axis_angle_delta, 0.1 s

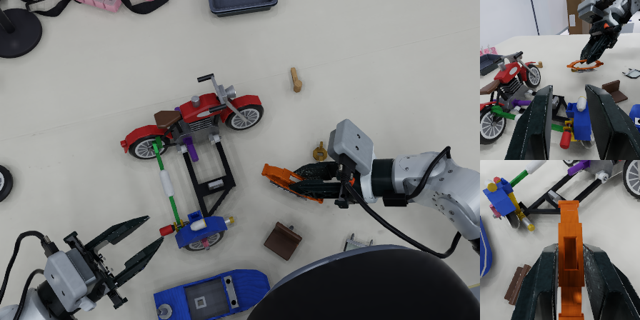R 241 -78 67, 37 81 -45, 80 -52 -30, 18. L 211 127 137, 37 -93 -2, -93 -36 -10, 26. Camera 76 54 684, 33 -10 -94, -28 -96 0

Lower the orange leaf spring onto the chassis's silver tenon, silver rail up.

right position: 0.2 2.3 1.7; rotation: 0.97 0.21 -0.12 12.4; gripper: 0.5
left position: 0.4 -0.2 1.4; rotation: -0.69 0.72 -0.04 11.8; gripper: 2.6
